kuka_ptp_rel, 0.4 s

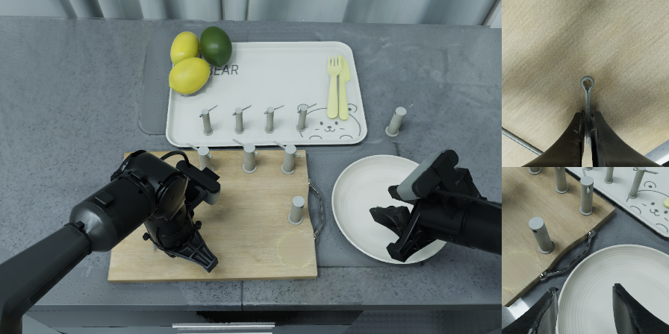R joints 2 67 -50 46 50 -70, 287 -167 136, 50 55 -67, 75 -66 1, 37. L joints -32 92 -67 -1 67 6, 257 133 29, 1 -1 -100, -63 -78 0, 3. Camera 5 11 705, 51 2 -86, 3 -100 -1

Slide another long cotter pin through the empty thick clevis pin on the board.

R: PTP_REL {A1 1.23, A2 2.33, A3 -4.32, A4 -0.28, A5 3.00, A6 5.73}
R: GRIP(19.3)
L: PTP_REL {A1 -0.12, A2 -1.00, A3 -1.92, A4 -0.77, A5 -0.04, A6 3.29}
L: GRIP(0.0)
